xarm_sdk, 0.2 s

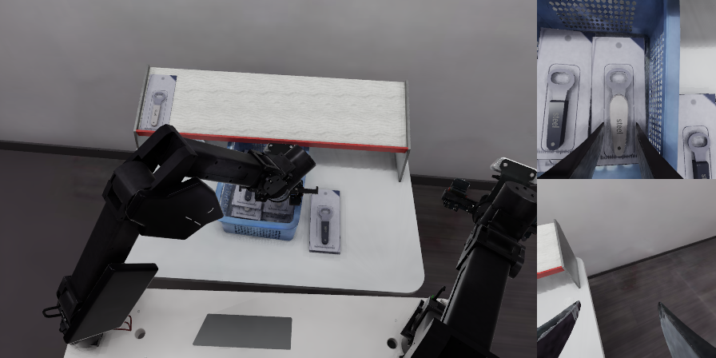R 258 -443 205, 78 -35 -52, -41 -91 -1, 88. L 346 -41 45, 46 -8 -88, -7 -100 5, 35. Camera -215 -36 943, 55 2 -83, 5 -100 1
right.set_servo_cartesian([258.4, -443.3, 205.3, -179.0, -58.3, -25.2])
right.set_gripper_position(850)
left.set_servo_cartesian([345.9, -41.1, 45.3, 176.7, -27.7, -2.4])
left.set_gripper_position(335)

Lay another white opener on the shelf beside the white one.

right.set_servo_cartesian([258.5, -443.1, 205.2, -179.0, -58.2, -25.3])
left.set_servo_cartesian([345.6, -39.3, 42.5, 177.3, -27.8, -2.2])
left.set_gripper_position(346)
